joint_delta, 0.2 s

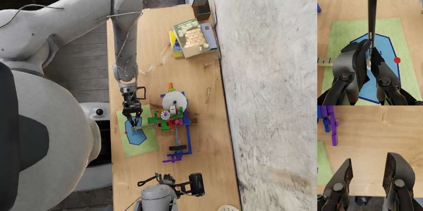R joints 55 -71 -71 -126 82 28 2, 344 -193 175, 23 0 -97, 5 -100 1, 42. L joints 3 -59 71 -99 32 10 51, 208 63 72, 4 -94 -34, -100 -5 2, 0. Camera 310 -26 949, 2 19 -98, 99 -10 0

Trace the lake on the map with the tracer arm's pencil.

R500500500500500500500501 L517493494519498498505500
